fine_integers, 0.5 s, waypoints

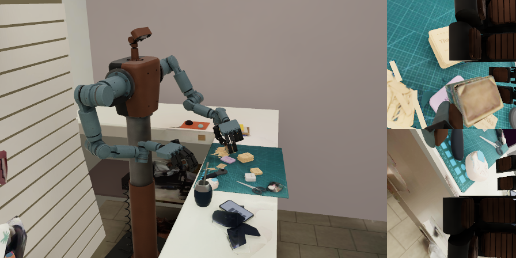R 376 -213 88, 31 19 -93, -66 75 -6, 83, tips -75 -61 116, -96 -156 118, -74 -170 114, -14 -81 61, 6 -92 53. L 511 89 81, 10 18 -98, 77 -63 -4, 50, tips -67 76 104, -84 143 115, -58 149 113, -12 82 61, 8 92 53. Camera 949 -1674 855, -32 88 -34, 94 35 0
37637,-21324,8823,-9997,25915,974,8327,-7493,-6146,11633,-9647,-15641,11813,-7368,-17045,11437,-1416,-8140,6096,556,-9167,5261,51095,8947,8078,-27195,-12808,-2576,4980,-6678,7593,10430,-8408,14337,11539,-5829,14930,11330,-1210,8239,6111,826,9164,5275

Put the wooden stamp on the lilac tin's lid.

37645,-21327,8813,-9996,25916,975,8502,-7435,-6212,11585,-9635,-15620,11816,-7355,-17019,11442,-1417,-8169,6163,557,-9172,5275,51189,9016,5126,-27148,-12824,-2579,3846,-6723,7560,10472,-8407,14334,11539,-5805,14870,11325,-1210,8233,6097,826,9167,5282
